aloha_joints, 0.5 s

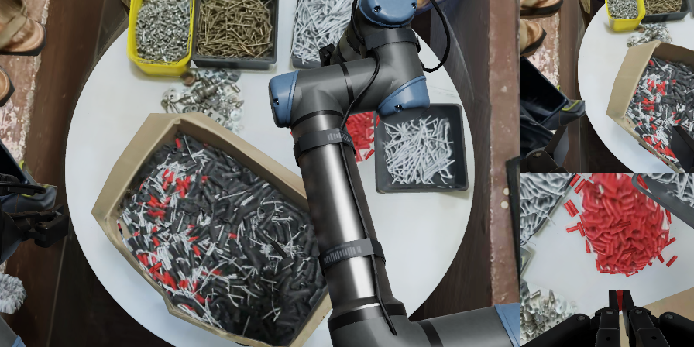R joints -72 -120 -71 -82 99 68, 683 -132 203, -8 14 -99, -78 -62 -2, 6. L joints -46 -54 -110 -86 69 41, 378 300 424, 48 -3 -88, -4 -100 1, 88. Camera 233 -46 1350, 24 3 -97, 11 -99 0
[-0.803, -0.944, -1.916, -1.493, 1.213, 0.715, 1.00, -1.263, -2.087, -1.230, -1.426, 1.729, 1.181, 0.07]

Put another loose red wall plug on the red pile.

[-0.803, -0.944, -1.916, -1.493, 1.213, 0.715, 1.00, -1.257, -2.201, -1.402, -1.173, 1.658, 0.921, 0.00]
